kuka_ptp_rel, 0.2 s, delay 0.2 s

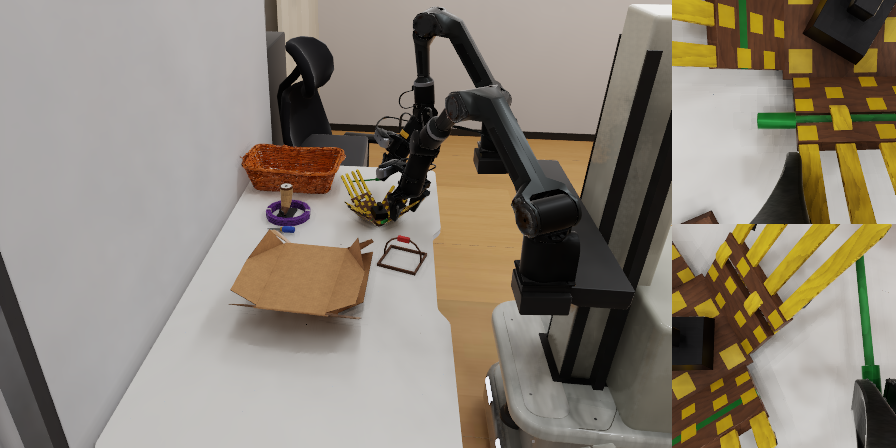R joints -19 125 -26 -33 -39 -8, 299 -339 69, 52 15 -84, 30 -95 2, 8. L joints -64 146 -98 15 32 -37, 236 -147 53, 19 -17 -97, -66 -75 0, 71. Camera 276 1183 758, 9 -87 -49, -99 -11 0

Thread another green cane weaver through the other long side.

R: PTP_REL {A1 0.96, A2 -7.49, A3 0.46, A4 -12.85, A5 4.13, A6 13.76}
R: GRIP(0.0)
L: PTP_REL {A1 2.80, A2 1.42, A3 -3.53, A4 -5.90, A5 2.15, A6 15.24}
L: GRIP(30.3)
